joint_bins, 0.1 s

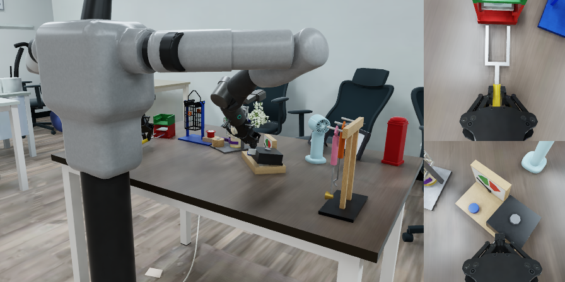R joints 93 56 -119 -124 123 -4 -64, 444 -210 86, 64 -7 -76, -10 -99 0, 0. L joints -69 66 93 -110 -129 13 62, 449 307 34, 45 13 -89, 29 -96 0, 14. Camera -606 -781 417, 79 56 -26, 58 -81 0

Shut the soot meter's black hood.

127 127 127 128 127 126 127 0 128 128 128 128 128 128 128 0
